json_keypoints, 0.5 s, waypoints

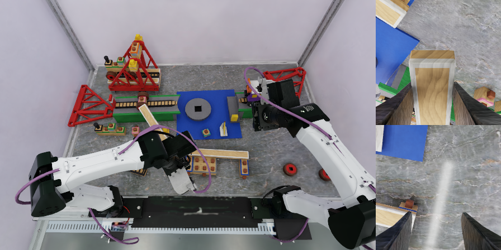R 270 -234 181, 57 11 -82, 18 -98 -1, 42. L 167 86 131, 22 -16 -96, -49 83 -25, 31. Camera -110 4 850, 49 3 -87, 1 -100 -3
{"right": {"points": [202.2, -247.1, 279.5, 264.8, -203.6, 181.7, 275.8, -265.0, 181.3]}, "left": {"points": [140.6, 104.7, 246.6, 154.3, 106.9, 124.7, 179.5, 64.2, 137.5]}}

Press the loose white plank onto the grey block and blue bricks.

{"right": {"points": [204.9, -178.9, 299.4, 266.1, -144.5, 196.3, 273.9, -212.1, 200.9]}, "left": {"points": [128.9, 78.0, 257.7, 165.1, 65.0, 142.6, 173.2, 30.8, 155.0]}}
